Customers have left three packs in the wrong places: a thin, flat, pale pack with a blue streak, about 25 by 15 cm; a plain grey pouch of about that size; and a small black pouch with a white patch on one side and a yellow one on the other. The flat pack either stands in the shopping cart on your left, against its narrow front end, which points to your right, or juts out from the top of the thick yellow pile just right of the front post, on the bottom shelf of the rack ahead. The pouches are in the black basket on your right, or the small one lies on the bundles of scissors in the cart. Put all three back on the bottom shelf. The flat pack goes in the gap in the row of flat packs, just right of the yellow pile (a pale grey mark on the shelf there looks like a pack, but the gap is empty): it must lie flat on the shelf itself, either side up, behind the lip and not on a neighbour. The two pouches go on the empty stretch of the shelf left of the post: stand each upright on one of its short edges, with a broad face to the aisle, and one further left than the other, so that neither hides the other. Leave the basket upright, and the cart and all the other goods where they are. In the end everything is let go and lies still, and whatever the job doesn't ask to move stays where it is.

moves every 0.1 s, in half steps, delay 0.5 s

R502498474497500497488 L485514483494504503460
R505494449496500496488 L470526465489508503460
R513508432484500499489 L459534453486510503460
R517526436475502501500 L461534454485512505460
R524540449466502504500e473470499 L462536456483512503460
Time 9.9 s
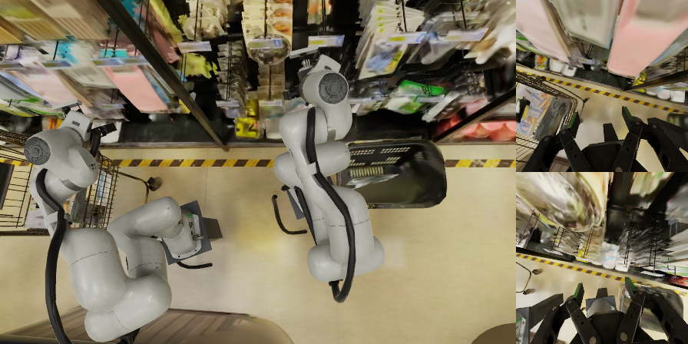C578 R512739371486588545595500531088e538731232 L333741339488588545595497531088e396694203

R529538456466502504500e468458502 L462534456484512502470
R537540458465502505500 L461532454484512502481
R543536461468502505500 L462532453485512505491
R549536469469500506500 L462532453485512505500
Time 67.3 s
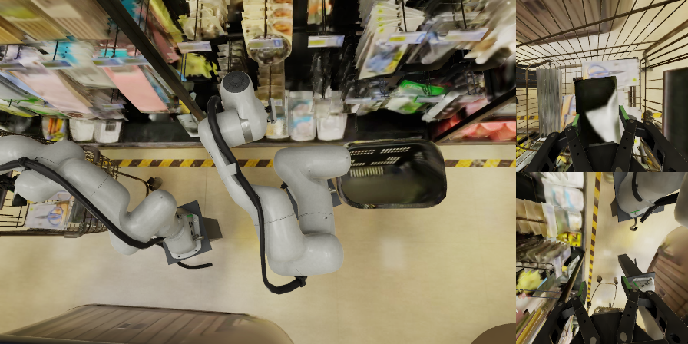C578 R457756340489599498522500403075e508716235 L207797295514593465401515500076e313713299

hold
hold
L524482515508506494490
L549466527515512490490
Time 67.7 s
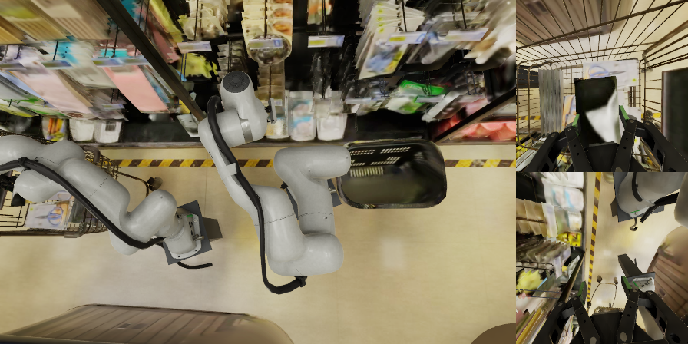C578 R457756340489599498522500403075e508716235 L207799294514593465401515500076e313713299

L574446541524516487490
L586442543528518485490
L589446543529518487490
L584448539528520488490
L571458532522516491490
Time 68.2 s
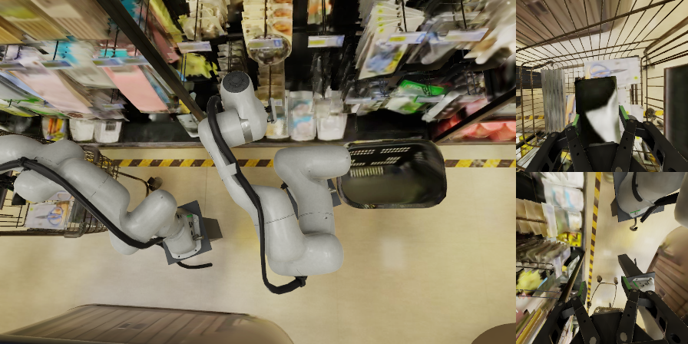C578 R457756340489599498522500403075e508716235 L211795297516594469402519505076e317708298

L560466527520512494490
L531484513511508497490
L533484515511508497490
L543478522513510495490
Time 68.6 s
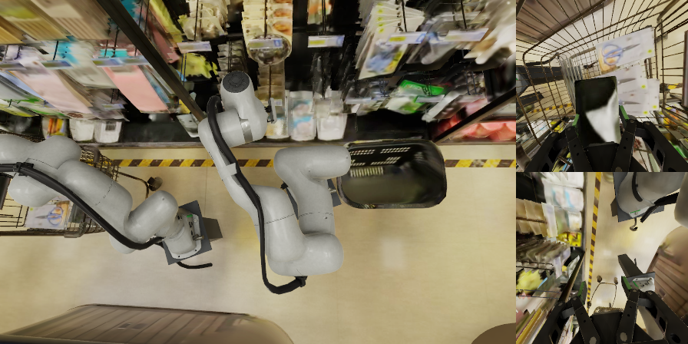C578 R457756340489599498522500403075e508716235 L229783306523596486406526524076e327692293

L559464528515510495490
L559462523515512495490
L557472521515512495490
L557474524515512495490
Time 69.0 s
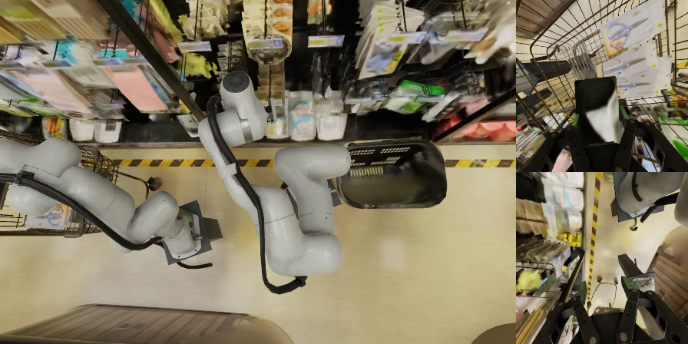C578 R457756340489599498522500403075e508716235 L238778310526596494410526534076e336683287

L557472527515510495490
L557470527514510497490
L559472526514512497490
L559474526516512498490
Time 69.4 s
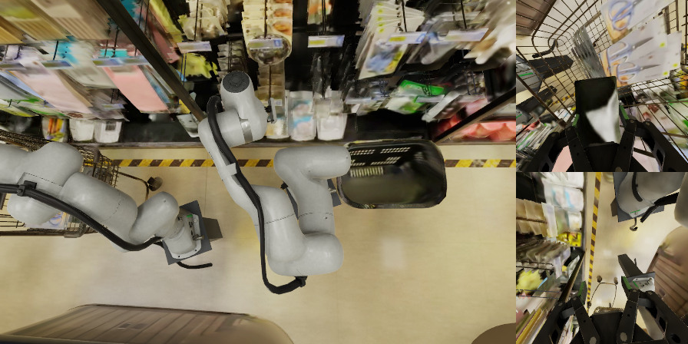C578 R457756340489599498522500403075e508716235 L251770316529596503414525545076e343678281

L559476526514510497490
L559478526514510497490
L559478528514510497490
L560478527514510497490
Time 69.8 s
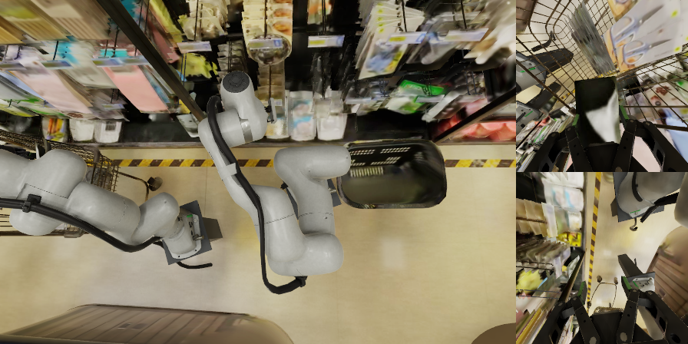C578 R457756340489599498522500403075e508716235 L261765321532594509419523554076e349674275

L559482528513510498490
L559486531513508498490
L560490533513508498490
L560492530511510497490
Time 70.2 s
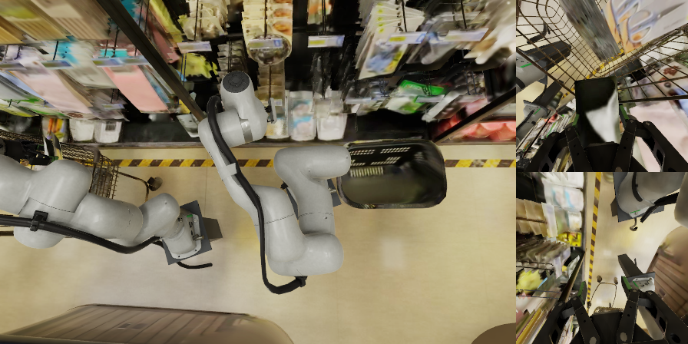C578 R457756340489599498522500403075e508716235 L274760326536592516424519563076e356670267

L560494533511510497490
L559496534511508497490
L560502533510506498490
L562506531510508498490
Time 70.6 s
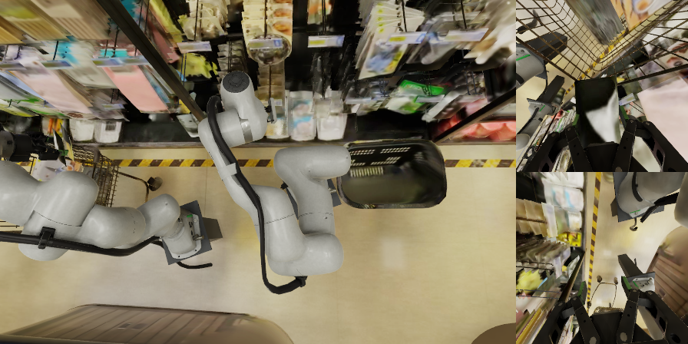C578 R457756340489599498522500403075e508716235 L289756333540589522430513570076e362669259

L560508533511508497490
L557512533511506497490
L559516531510506498490
L559518531508506497490
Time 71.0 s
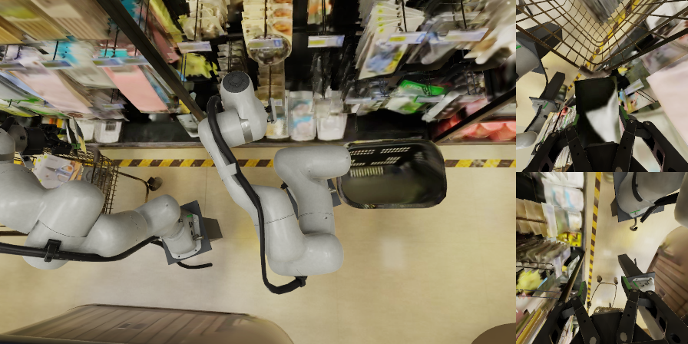C578 R457756340489599498522500403075e508716235 L300755339543586525435510576076e366668255

L556520531508506497490
L553524529508504497490
L556526528508504497490
L556530526508504497490
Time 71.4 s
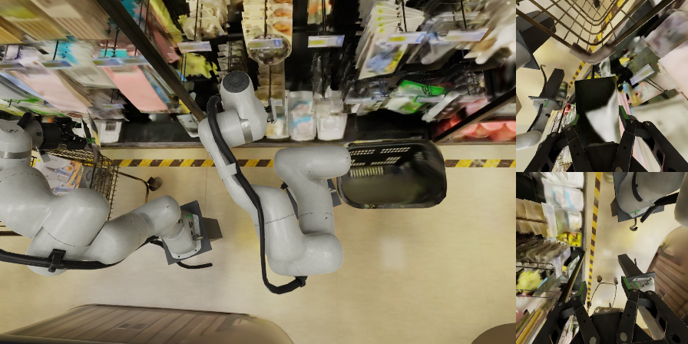C578 R457756340489599498522500403075e508716235 L313757345547583529440506580076e369668251

L553532526507502496490
L553534526507502496490
L553536523507502496490
L551540521506500497490
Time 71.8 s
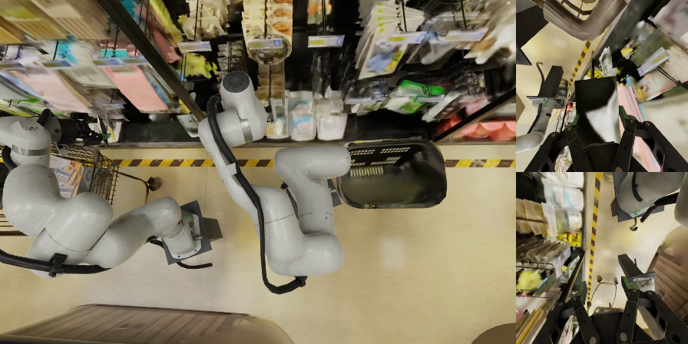C578 R457756340489599498522500403075e508716235 L327763352551580531445503583076e370668249

L549542522506500497490
L546546519507498496490
L541550515506496494490
L540554510504496496490
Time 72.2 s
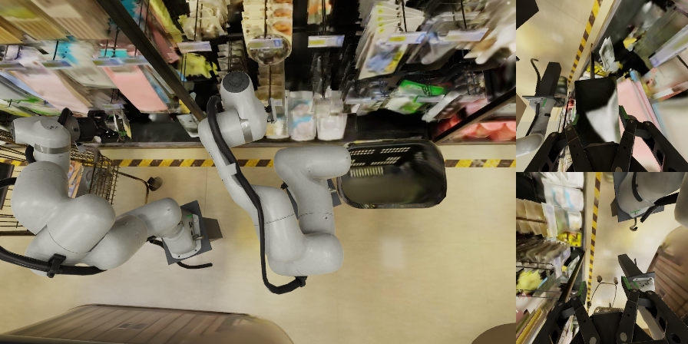C578 R457756340489599498522500403075e508716235 L337769356554577533447501585076e370668249

L537554510504496496490
L533558506504492496490
L530562504503492494490
L526562505501490496490
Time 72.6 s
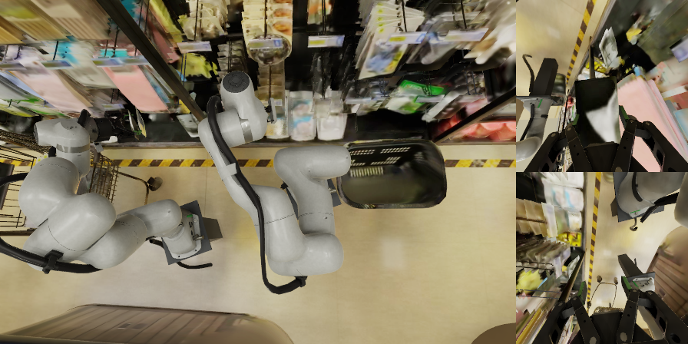C578 R457756340489599498522500403075e508716235 L349780359557574536446500584076e369668252

L520564508500488497490
L518566504501486499490
L516566504501484499490
L509568505499484499490
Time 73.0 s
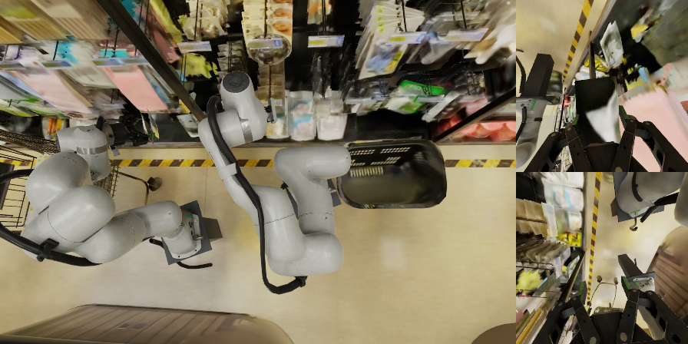C578 R457756340489599498522500403075e508716235 L356790360558571540444500583076e368668258

L506568506499484499490
L500568511500482500490
L497570514499480501490
L498570517499482501490
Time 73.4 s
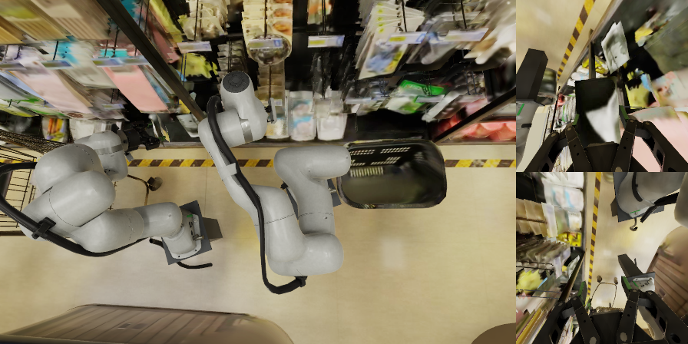C578 R457756340489599498522500403075e508716235 L361806360556569546435502576076e366669270

L491566521500482500490
L482564524501482499490
L481564526503482500490
L477564527503484500490
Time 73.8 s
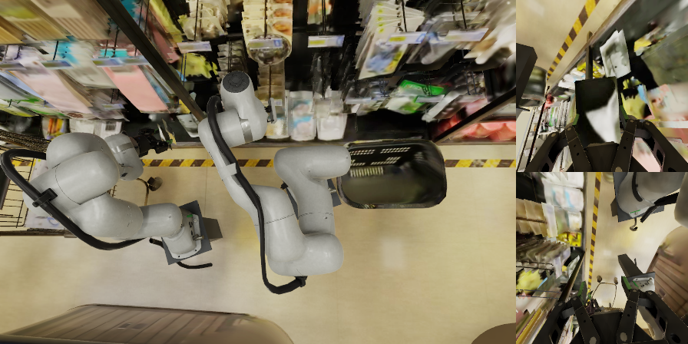C578 R457756340489599498522500403075e508716235 L362818360551569551427504568076e365672282

L474562527504484498490
L470558529506484500490
L468558528506486500490e469552553
L470556529507486498490e467554549
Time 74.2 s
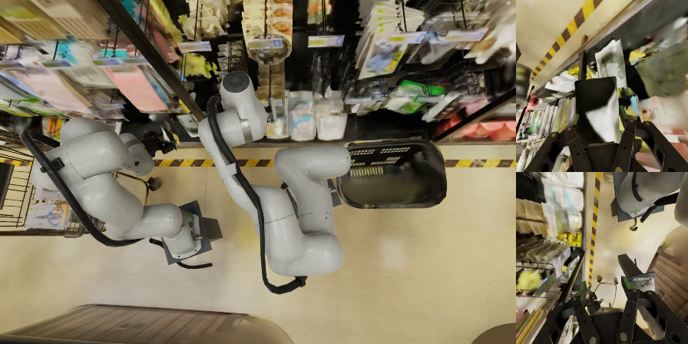C578 R457756340489599498522500403075e508716235 L360832364544570556419505558076e364679298

L464554532507486498490
L467558529507488498490
L470558535507488498490
L465556533508488500490
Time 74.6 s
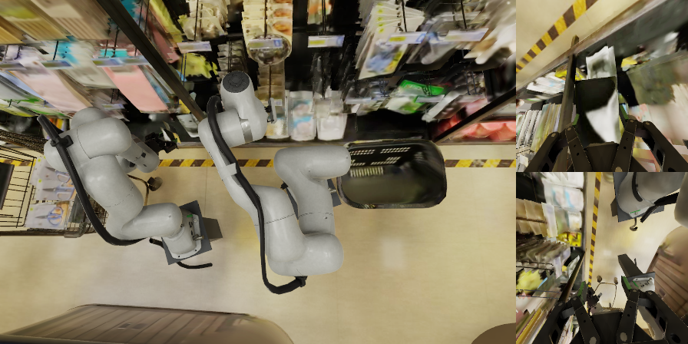C578 R457756340489599498522500403075e508716235 L354847369537568563412504547076e360690313

L464556529508488500490
L467554532510488498490
L468556533510488498490
L468558533510490498490
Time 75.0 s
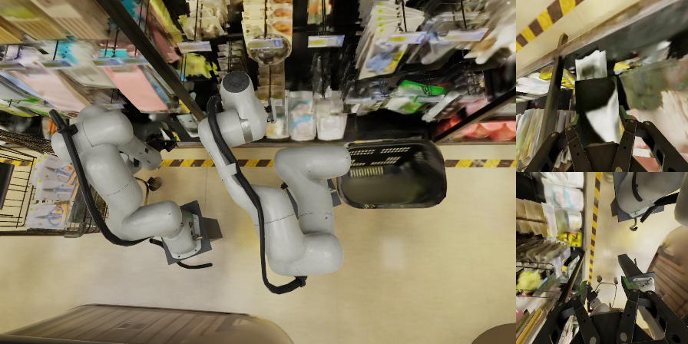C578 R457756340489599498522500403075e508716235 L347858376532564570408503539076e354702322

L470556535510490498490
L471554536510490498490
L474556536508490500490
L474558539508492500490
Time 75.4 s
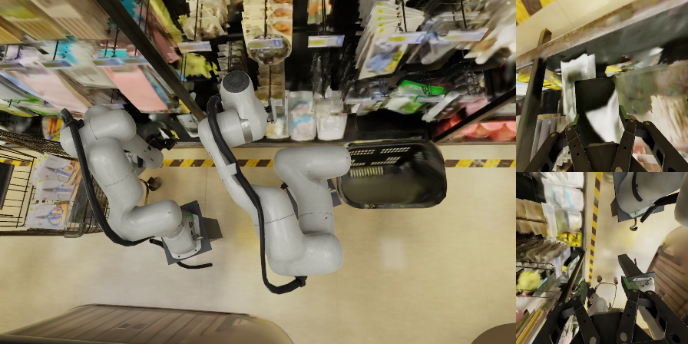C578 R457756340489599498522500403075e508716235 L340870381526559577405502531076e349715329

L475556537508492500490e475570503
L477558536508494500490e475572501
L478558537508494500490
L484546531506496500490
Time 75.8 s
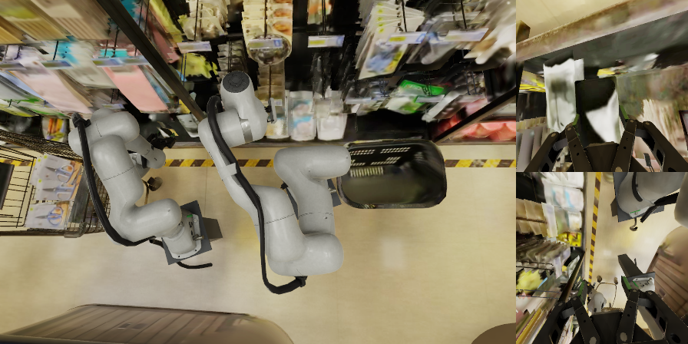C578 R457756340489599498522500403075e508716235 L334881388521553582403501524076e344730332

L493542524
L493536519
L493538519501498499490
L497536514
